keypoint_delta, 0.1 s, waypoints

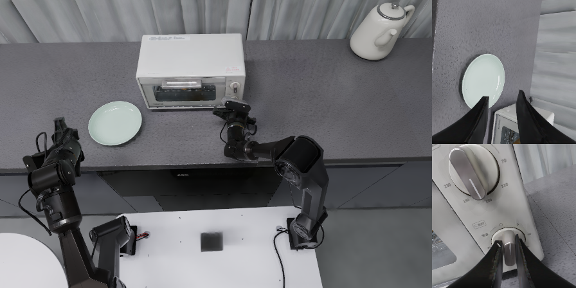R 61 769 586, 0 17 99, 94 32 -5, 13. L -389 616 350, -29 59 75, -5 -80 60, 31. Camera 848, 0 88 48, 100 0 0

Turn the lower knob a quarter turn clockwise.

R501501500517484503479513498 L499499500502497504503504498
